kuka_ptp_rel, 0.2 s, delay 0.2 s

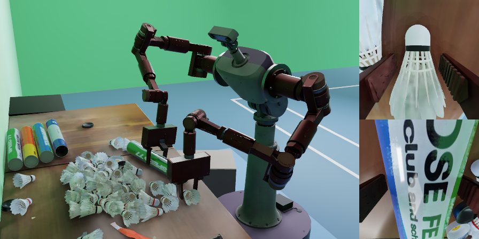R joints 53 88 -26 -83 98 64 -18, 595 -88 34, 17 2 -99, 98 9 17, 83. L joints -15 73 -27 -87 -64 105 39, 641 222 25, 1 -2 -100, -99 16 -1, 51. Base. Camera 1463 1358 845, -53 -77 -34, -82 57 0

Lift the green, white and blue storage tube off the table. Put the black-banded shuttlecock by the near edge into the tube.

R: GRIP(58.6)
L: GRIP(35.4)
